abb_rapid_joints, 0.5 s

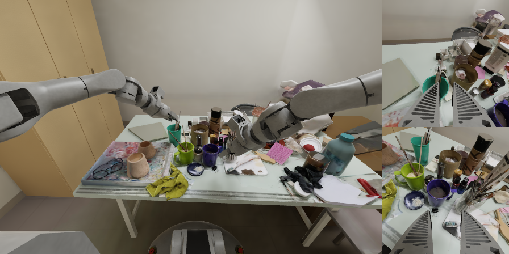R joints 35 -58 -140 -129 113 -20 -38, 307 -141 143, 58 18 -79, 47 -87 15, 71. L joints 4 47 82 -80 -102 41 13, 514 119 204, 63 -38 -68, -37 -91 17, 29. Base. Camera -237 25 593, 86 0 -50, 0 -100 -1
T_ROB_R: MoveAbsJ [35.4,-57.8,-139.8,-128.5,112.5,-19.7,-38.4], vmax, fine, tool0;
T_ROB_R: g_MoveTo 70.9;
T_ROB_L: MoveAbsJ [3.7,47.4,82.2,-79.7,-101.9,40.8,12.6], vmax, fine, tool0;
T_ROB_L: g_MoveTo 29.4;
Set_base [0.0,0.0,0.0];

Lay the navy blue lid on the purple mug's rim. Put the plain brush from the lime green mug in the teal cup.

T_ROB_R: MoveAbsJ [23.1,-44.5,-131.2,-126.5,126.5,-2.0,-55.7], vmax, fine, tool0;
T_ROB_R: g_MoveTo 87.2;
T_ROB_L: MoveAbsJ [2.3,45.1,82.2,-73.0,-104.1,45.7,6.3], vmax, fine, tool0;
T_ROB_L: g_MoveTo 34.2;
